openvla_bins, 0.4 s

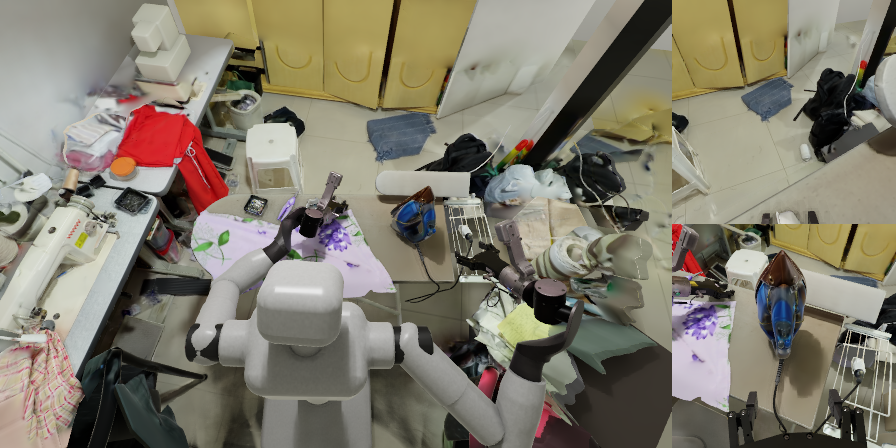R 370 73 977, -32 -36 87, 92 -33 20, 71. L 9 -88 1366, 36 -35 87, 89 41 -20, 38. Camera 1327, 2 -48 -88

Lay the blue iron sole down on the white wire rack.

120 130 164 159 116 131 255 127 120 104 128 128 128 144
